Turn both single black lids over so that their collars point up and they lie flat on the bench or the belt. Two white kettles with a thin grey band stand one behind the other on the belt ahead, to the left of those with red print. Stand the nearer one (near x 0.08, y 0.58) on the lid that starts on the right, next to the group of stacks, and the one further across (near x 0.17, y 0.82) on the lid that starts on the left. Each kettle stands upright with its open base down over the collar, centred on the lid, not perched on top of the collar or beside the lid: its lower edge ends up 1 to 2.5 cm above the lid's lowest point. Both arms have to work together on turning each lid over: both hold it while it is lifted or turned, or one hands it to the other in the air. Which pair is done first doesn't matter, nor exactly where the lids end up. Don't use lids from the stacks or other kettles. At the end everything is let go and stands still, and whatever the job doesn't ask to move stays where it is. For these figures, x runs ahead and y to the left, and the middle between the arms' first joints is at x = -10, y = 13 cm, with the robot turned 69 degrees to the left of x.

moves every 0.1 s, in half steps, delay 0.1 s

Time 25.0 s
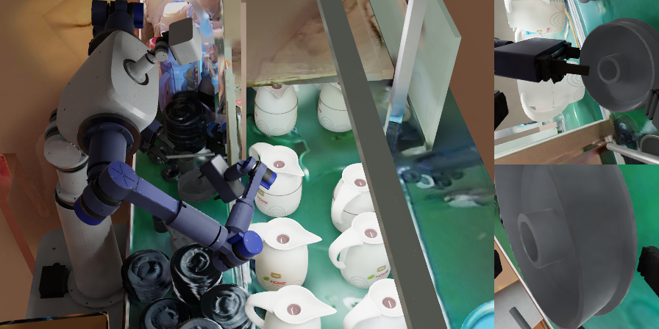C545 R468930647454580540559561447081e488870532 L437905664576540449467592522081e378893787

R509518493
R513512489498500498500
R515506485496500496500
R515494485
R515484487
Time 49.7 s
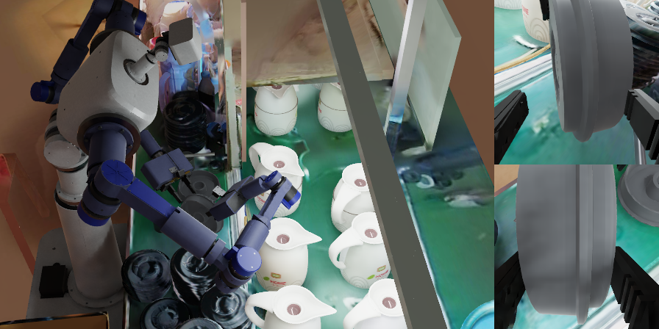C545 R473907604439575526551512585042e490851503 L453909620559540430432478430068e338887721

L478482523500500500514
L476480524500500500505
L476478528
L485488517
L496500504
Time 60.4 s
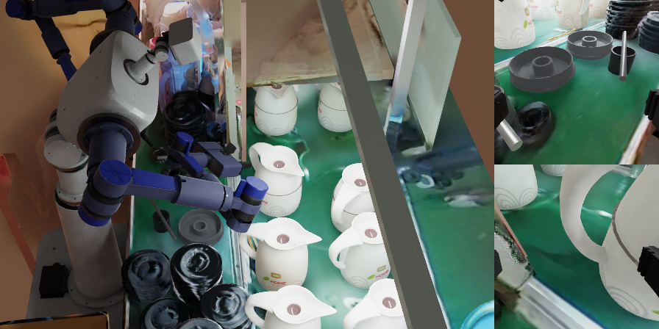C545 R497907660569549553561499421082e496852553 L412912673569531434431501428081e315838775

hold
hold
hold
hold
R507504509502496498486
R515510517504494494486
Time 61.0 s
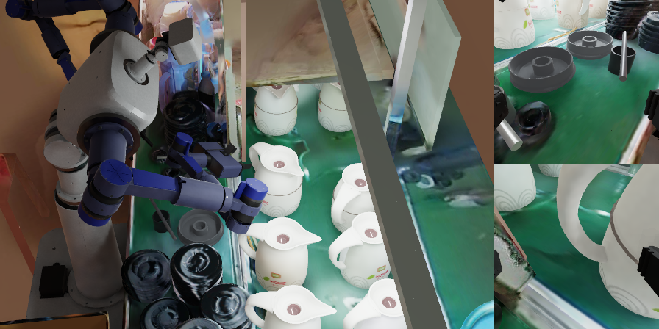C545 R497907662569548554562500422075e496853552 L412912673569531434431501428081e315838775

R511508515502496494493
R511508513500498498488
R517512515500500500488
R519512513500500500488
R517512515500500500492
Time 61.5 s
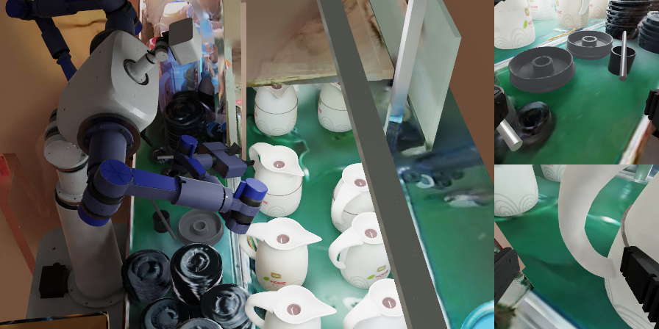C545 R501910665569546556563499422056e496854553 L412912673569531434431501428081e315838775

R517512515
R517512515
R515510513
R513510511
R509506509500500500481
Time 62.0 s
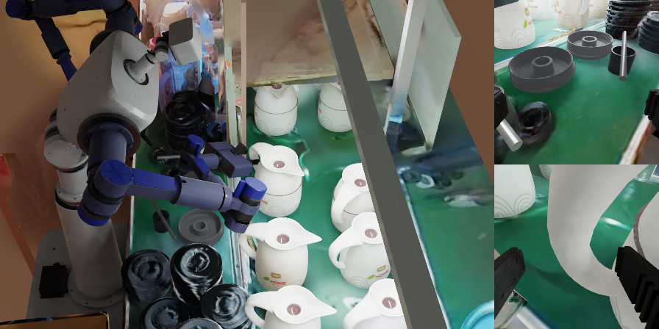C545 R506913669569546556563500422054e495854554 L412912673569531434431501428081e315838775

R506504506500500500481
R502502502500498500476
R500500500500498500482
R502500500500500500491
hold
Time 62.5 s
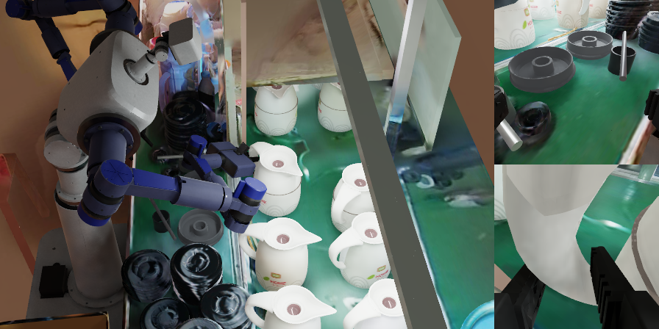C545 R508913669570545556563499422023e495855554 L412912673569531434431501428081e315838775

hold
hold
R500500500500500500477
hold
hold
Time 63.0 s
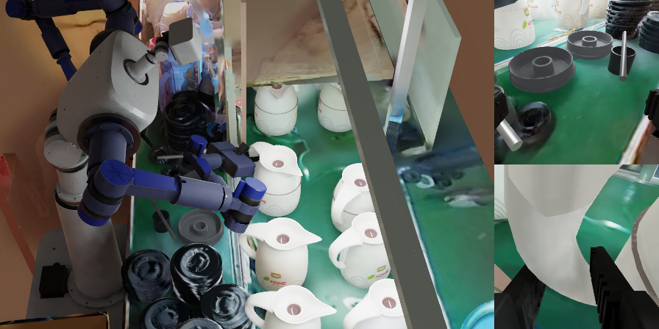C545 R508913669570545556563499422023e496854553 L412912673569531434431501428081e315838775

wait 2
R495500492500494500490
R489500483500486500490
R487500481502484502490
R489500479502486500490
R492500477500486500490
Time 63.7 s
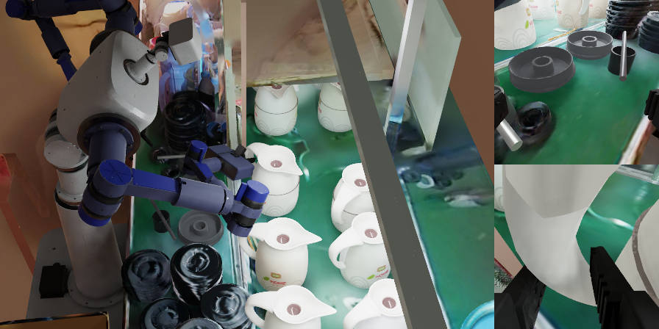C545 R503913667562545564572500431023e498851547 L412912673569531434431501428081e315838775

R492500477500484500490
R494500478500486500490
R494500476500486500490
R494500476500486500490
R496500476500486500490
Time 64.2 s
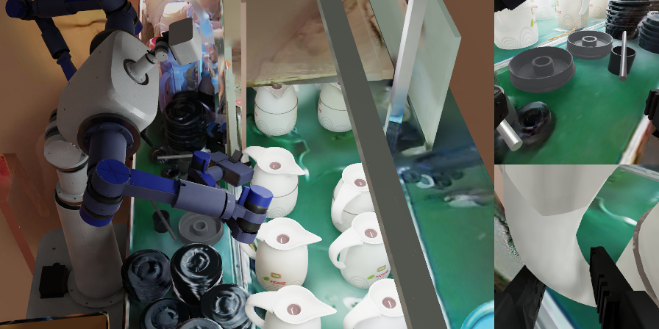C545 R500913661551545573582500443023e500845537 L412912673569531434431501428081e315838775

R494500476500484500490
R496502476500486500490
R496502474500486500490
R496500474500486502490
R498500474500486502490
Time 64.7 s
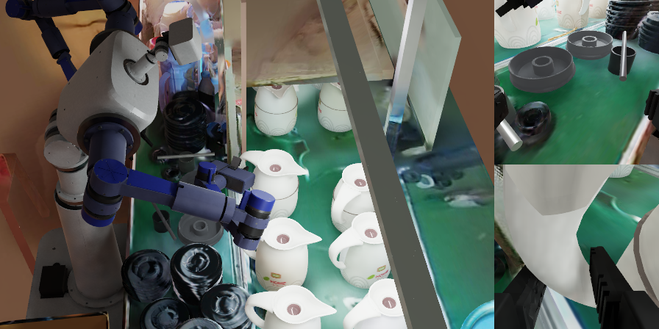C545 R497913655539545580590500456023e501839526 L412912673569531434431501428081e315838775

R498500476500486500490
R498500474500486500490
R498500474500486500490
R498502474500486500490
R500502474500486500490
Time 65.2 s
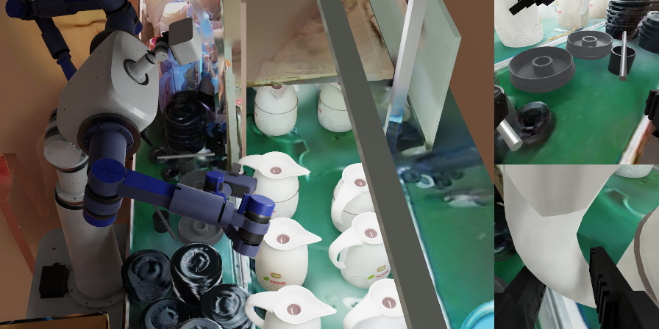C545 R496913649526545585596499471022e501833518 L412912673569531434431501428081e315838775

R501500484500492502514
R502500494500500502508
hold
hold
hold
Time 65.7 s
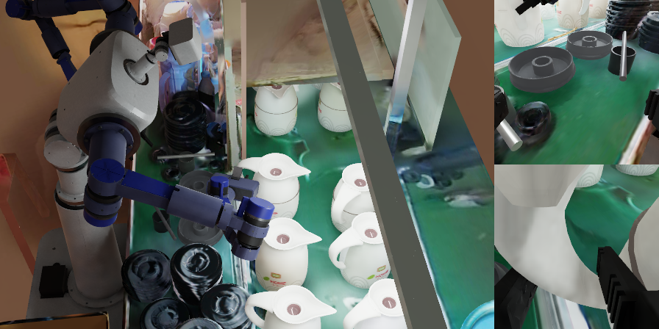C545 R496913646524546586596501473031e500831514 L412912673569531434431501428081e315838775

hold
hold
R500498498500500498515
R500496496500500500515
R497494490500500500512
R495492482500500500506
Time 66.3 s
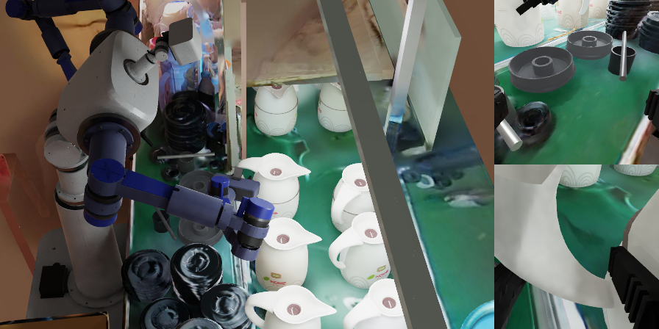C545 R496913645524546586596501472049e500830512 L412912673569531434431501428081e315838775

R494490478
R496488478
R496488476
R495488480
R492468467500500498519
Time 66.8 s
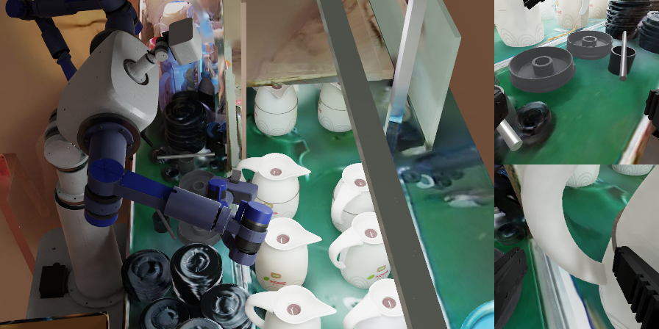C545 R495910639524546585596501472051e498825506 L412912673569531434431501428081e315838775

R487446453500500498519
R491418457500500500520
R494398466500500500512
R499438484500500498505
R502484496
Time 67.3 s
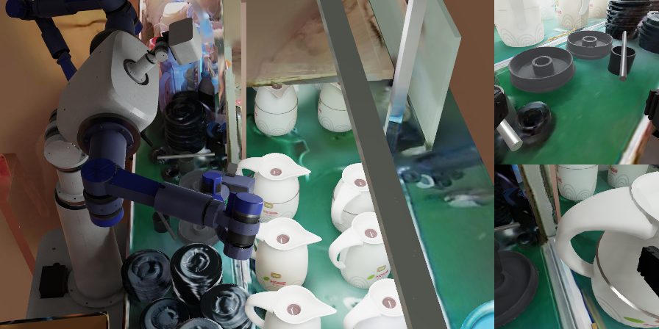C545 R493891630524545586596500473081e496810499 L412912673569531434431501428081e315838775

hold
hold
R502498504e504496506
R505490514498506500500e510488525
R506482524494512498500e519478547
R506480530490514495500e521468570
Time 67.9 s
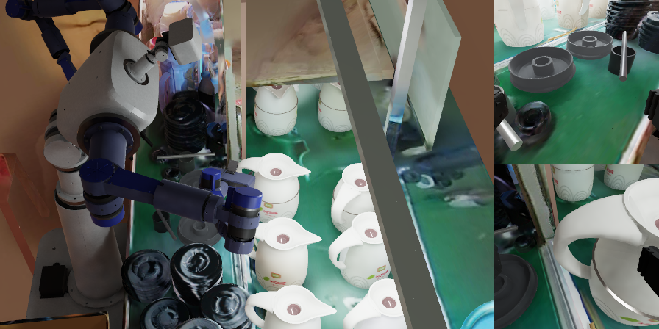C545 R494890632529548583595499468081e497805505 L412912673569531434431501428081e315838775

R502482528486516493500e522458586
R495488518480518493500e517452597
R488494505475518490500e511448601
R484498493471516488500e503448602
R483500483471512488500e496452592
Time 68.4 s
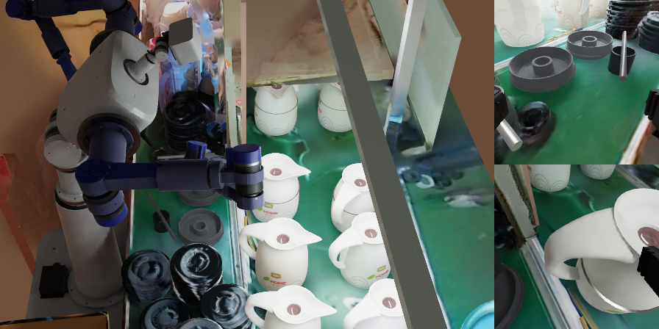C545 R493887635546560566587483454081e501794527 L412912673569531434431501428081e315838775

R484500475473510488500e491460580
R486502475477508490500e492470564
R491500485486504493500e493484538
R496498496e497494514
hold
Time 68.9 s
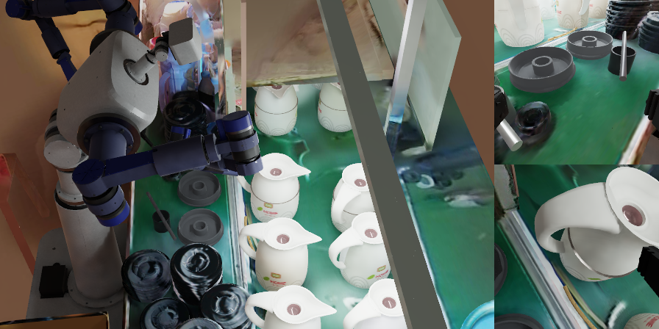C545 R490887630554566552583469452081e500787543 L412912673569531434431501428081e315838775

hold
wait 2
R510498507502506500500e502504506
R532492526508522503500e507522520
R555486548516542505500e509544539
R566482559523560510500e510564557
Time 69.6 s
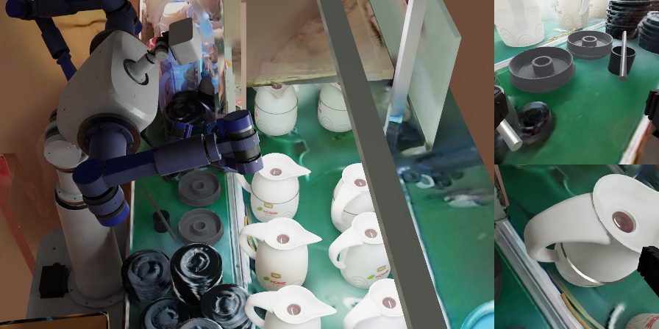C545 R497885636562563546573474437081e500792548 L412912673569531434431501428081e315838775

R564486556527572516500e507578567
R551494544525582522500e501586572
R528502526522586526500e495590578
R499512510516584529500e487586573
R478518497508578531500e481578567
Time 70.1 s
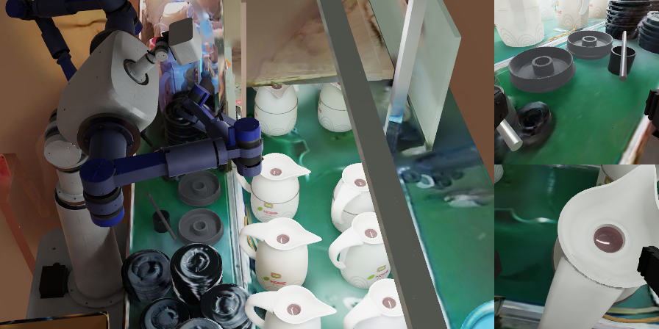C545 R509883644570571506507501400081e500812565 L412912673569531434431501428081e315838775

R462518491504566528500e478566557
R462514491500548524500e481548543
R472508494499526514500e488528525
R488504497500510504500e495512510
hold
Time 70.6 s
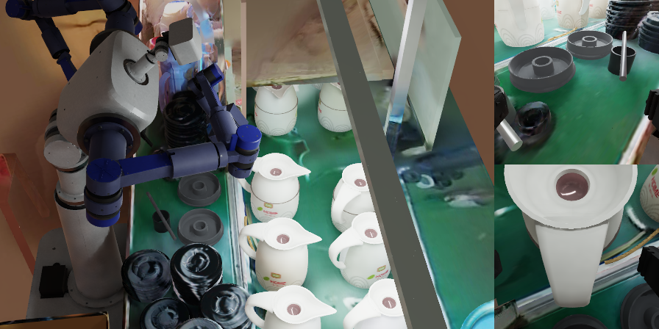C545 R502886642555582482469500405081e496824576 L412912673569531434431501428081e315838775

hold
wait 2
R504508500500500502500
R506518502500500504500
R506520500502500506500
R504520500
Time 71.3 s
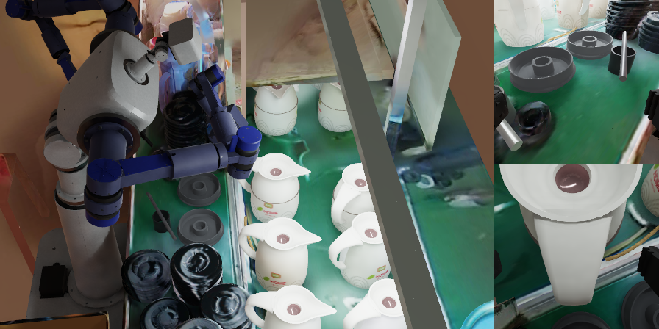C545 R503889643553583483469500405081e496826575 L412912673569531434431501428081e315838775

R504524498502498504500
R502526498
R502526498500500504492
R502526500502500506492
R502526500502500504492
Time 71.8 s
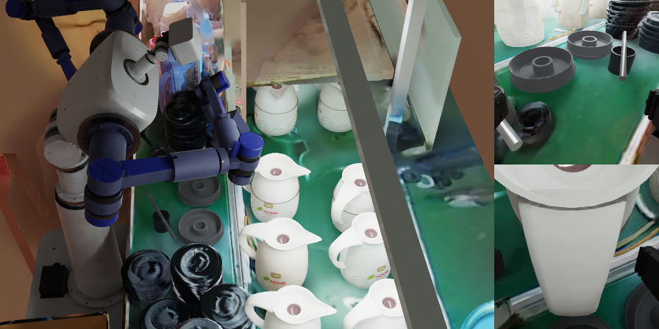C545 R503896643549586485470500405076e497829573 L412912673569531434431501428081e315838775

R502528498500500500495
R502528498500500500494
R502526500500500500495
R502526500500500500493
R502526498500500500494
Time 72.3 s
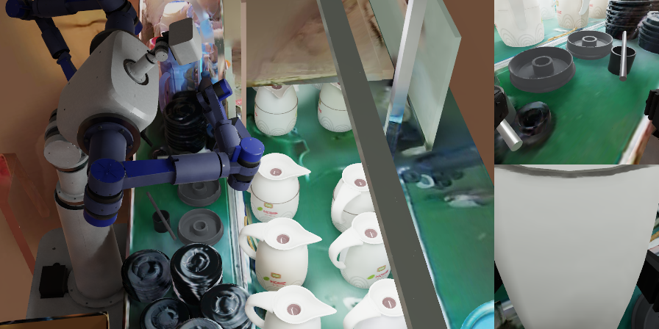C545 R504903643549586485470500405066e497833572 L412912673569531434431501428081e315838775

R502526498500500500494
R502526498500500500495
R508514497500500500492
R512502497500500500493
R514500495500500500491
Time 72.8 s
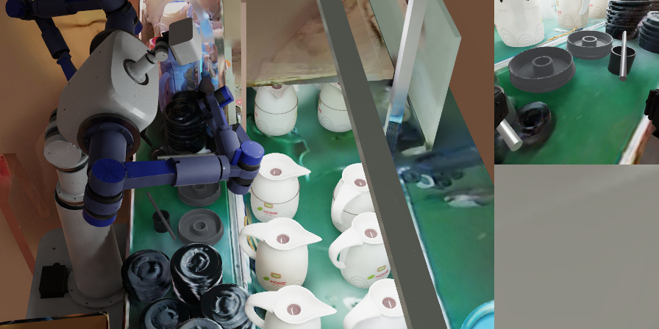C545 R505908642549586484470500405057e496836571 L412912673569531434431501428081e315838775

R514500495498500500493
R512500497498500500489
R508500499500500500490
R506500498500500500460
R506500498500500500460
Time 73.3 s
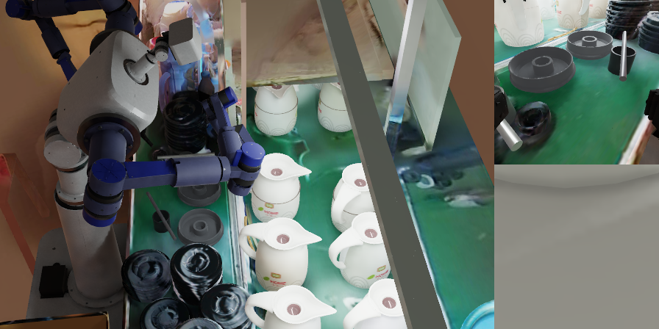C545 R507908641548586484470499405045e497835570 L412912673569531434431501428081e315838775

R502500498500500500460
R500500498500500500460
R502492500
R502486500
R500480498
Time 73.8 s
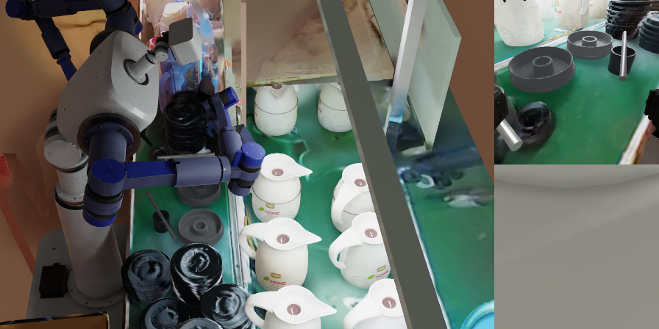C545 R508908641548586484469499405045e497834570 L412912673569531434431501428081e315838775

R500474498
R496460498
R492448495
R487440491
R483436489
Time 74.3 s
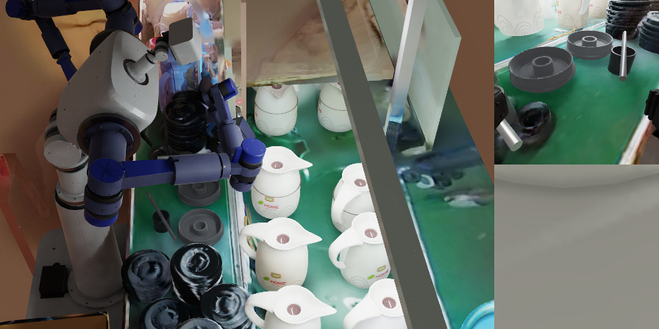C545 R506896640548586484470499405045e498829569 L412912673569531434431501428081e315838775

R479438489
R475442486
R485468491
R498492498e502482500
Re500486500
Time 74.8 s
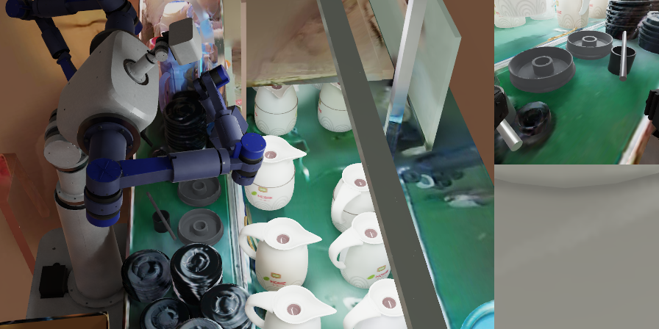C545 R501885637548586484470499405045e499824569 L412912673569531434431501428081e315838775

hold
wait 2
R498500498500498500490e500500496
R492502493498492506490e503502488
R485504489495482512490e507506478
R479504483495474518490e510510465
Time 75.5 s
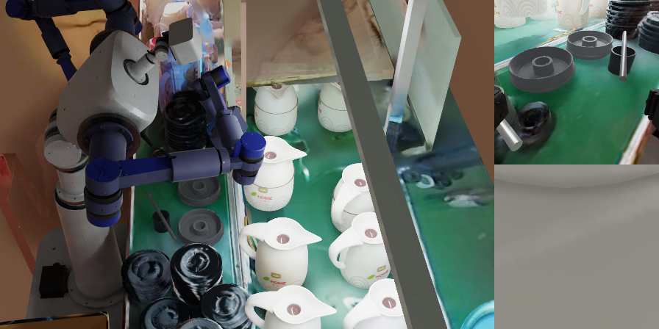C545 R500886636545588486477496403045e500823566 L412912673569531434431501428081e315838775

R473504478495466522490e511514455
R468504474495460522490e512516449
R462502469496456524490e512518443
R458498465498450524490e510520435
R459494461499448522490e509520432
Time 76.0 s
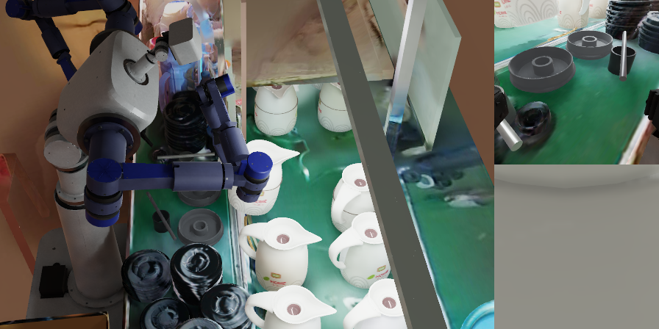C545 R490886629528596497520491402045e503827552 L412912673569531434431501428081e315838775

R455492461501446520490e505518432
R453492459503446518490e503518430
R455490457505446516490e499518430
R457488459505448512490e496516434
R459488459505452508490e494514439
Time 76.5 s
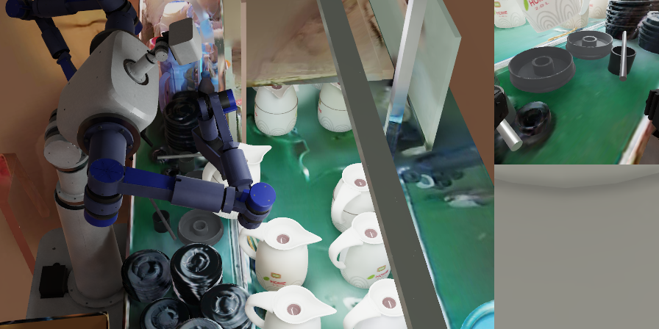C545 R477883618511599509567500426045e503832535 L412912673569531434431501428081e315838775

R461488461505456508490e494512443
R464490465506464506490e493510449
R472492472506470504490e493508459
R479494481504478502490e494506470
R487498489504488500490e497504484
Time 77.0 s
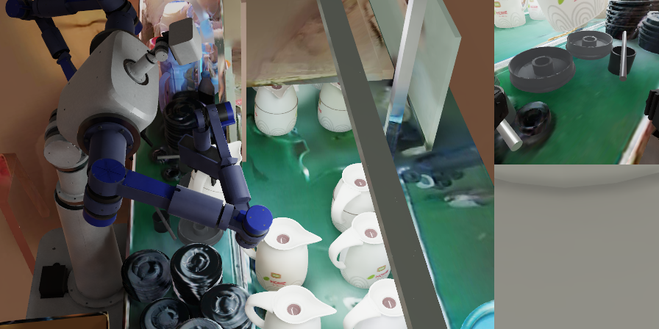C545 R469881609501599516587507452045e502835523 L412912673569531434431501428081e315838775

R494500496e499502492
hold
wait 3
Re500498502
R498500500498494500490e500498502
R496502500498486500490e500498500
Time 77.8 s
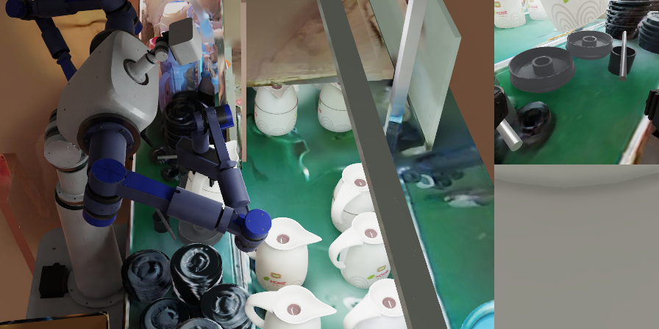C545 R468881609501599517590506456045e501835521 L412912673569531434431501428081e315838775

R496504500500480500490e498498494
R496504500500476500490e498498494
R496504498500472500490e498498494
R494504498500466502490e498498494
R494506500500464502490e500496494
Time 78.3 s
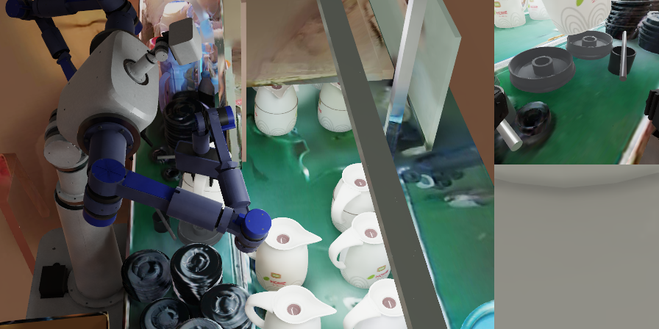C545 R467882609496599516598507482045e501834520 L412912673569531434431501428081e315838775

R494506500500462500490e500494494
R492506499502460500490e498496494
R492506499504458500490e499496490
R494504498504456500490e499496490
R494504498504456502490e499496492
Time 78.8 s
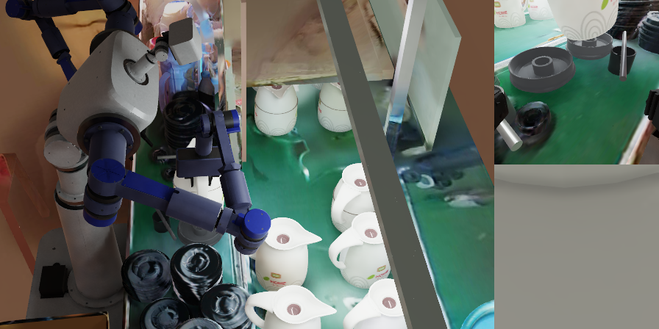C545 R465883609489598516597507523045e501833518 L412912673569531434431501428081e315838775

R494506500504458502490e499496492
R494506500506460500490e498494494
R494504500506460500490e499496492
R494504500506462500490e498496494
R494504500508466501490e499496492
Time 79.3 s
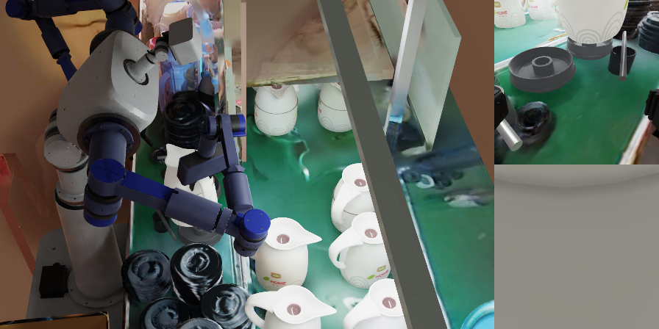C545 R463885609482597515580505560045e501832516 L412912673569531434431501428081e315838775

R496502500506468500490e499496492
R496502500506472500490e500496496
R496502500506478502490e498498494
R498500502504482502490e500498496
R498500500504488500490e500498498
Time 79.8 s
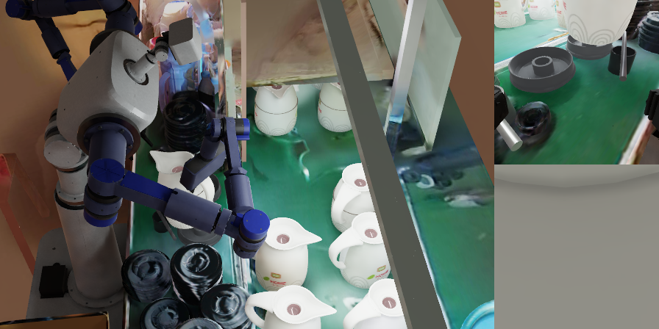C545 R463885609477596516562502579045e500831514 L412912673569531434431501428081e315838775

R498500500502492500490e500500498
Re500500502
hold
hold
hold
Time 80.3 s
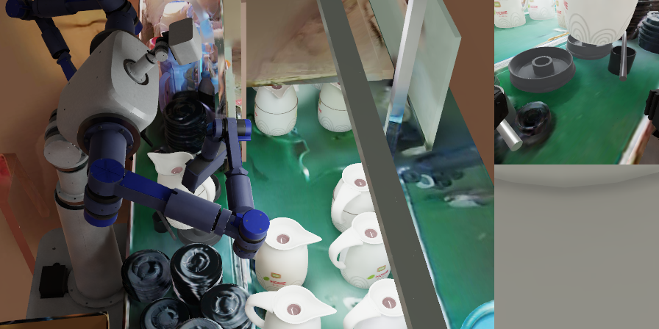C545 R463885608477596516559501581045e500831514 L412912673569531434431501428081e315838775

hold
R506506500500500496490
R514510499498500494490
R512508499
R504510500
R500516500
R500512500
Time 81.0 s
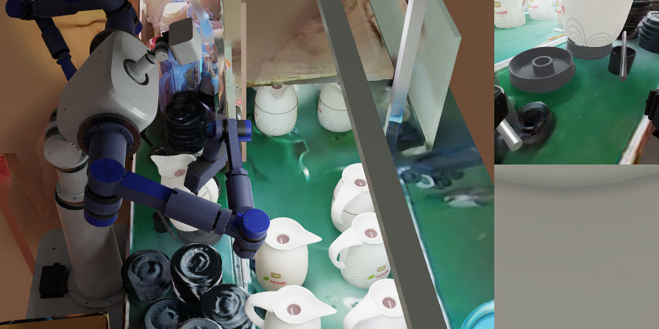C545 R465888608480597515559499581045e500831514 L412912673569531434431501428081e315838775

R502512498
R502518498
R502516498
R506508496
R509504493
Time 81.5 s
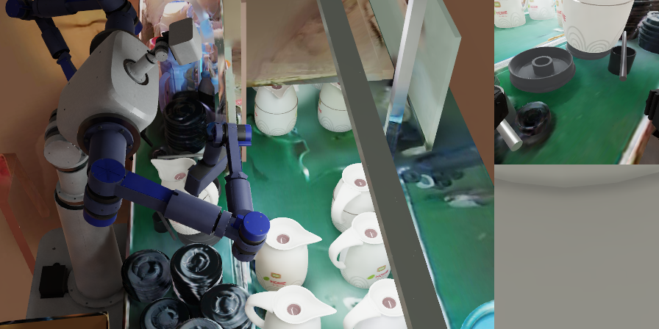C545 R465891608479597515559500581045e500833513 L412912673569531434431501428081e315838775

R511506491
R515506491
R515506491
R513506489
R515506489502500502490
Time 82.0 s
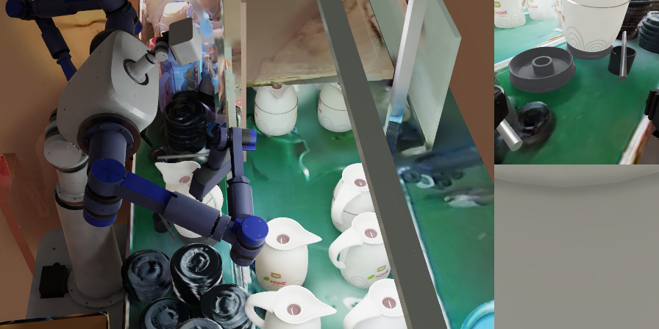C545 R469893605480597515559499581045e498834509 L412912673569531434431501428081e315838775

R508504495
R506506494504500504490
R511508493506500506490
R513510489504502506490
R508506495
